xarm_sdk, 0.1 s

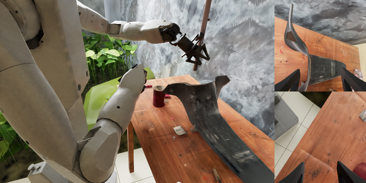R 342 152 95, -14 40 -91, 63 74 23, 45. L 687 151 314, 76 -29 -58, 23 -71 66, 59. Camera 362 -622 626, 0 84 -54, 100 0 0
right.set_servo_cartesian([341.8, 152.1, 95.1, 165.6, -20.7, 144.7])
right.set_gripper_position(426)
left.set_servo_cartesian([686.8, 151.1, 314.1, 131.2, -28.3, 46.4])
left.set_gripper_position(559)

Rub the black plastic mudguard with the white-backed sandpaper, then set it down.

right.set_servo_cartesian([349.2, 190.7, 92.3, 168.0, -17.5, 152.8])
right.set_gripper_position(420)
left.set_servo_cartesian([686.9, 151.0, 314.4, 131.1, -28.3, 46.4])
left.set_gripper_position(568)
